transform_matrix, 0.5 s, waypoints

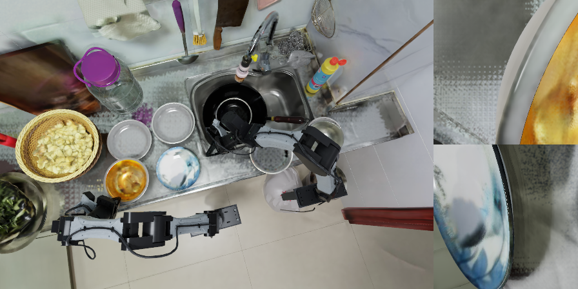R 263 180 67, -17 83 -53, 6 -52 -85, 15. L 167 565 105, 42 -30 -86, 70 -50 52, 5. Camera 56 207 1085, 23 -6 -97, -25 -97 0
right matrix: 0.983 0.062 -0.171 0.263 0.178 -0.524 0.833 0.180 -0.038 -0.849 -0.526 0.067; gripper: 0.015
left matrix: 0.580 0.698 0.421 0.167 0.815 -0.497 -0.297 0.565 0.002 0.516 -0.857 0.105; gripper: 0.005

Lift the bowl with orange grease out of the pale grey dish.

right matrix: 0.985 0.073 -0.158 0.270 0.172 -0.526 0.833 0.184 -0.022 -0.848 -0.530 0.068
left matrix: 0.512 0.734 0.446 0.147 0.859 -0.434 -0.273 0.594 -0.007 0.523 -0.852 0.091; gripper: 0.000
